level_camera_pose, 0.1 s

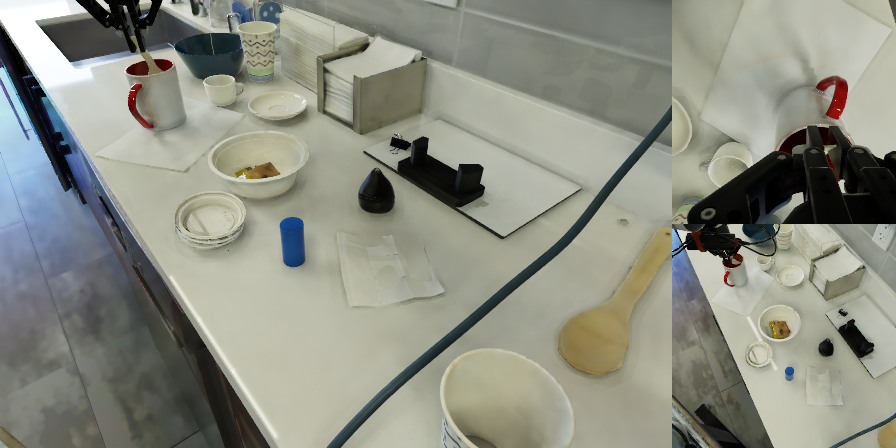R -330 234 767, -1 99 11, -99 1 -14, 13. Camera 406, 0 63 78, 100 1 0
R418559442499599511401501486013

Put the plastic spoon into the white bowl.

R418550432495594533401500485000
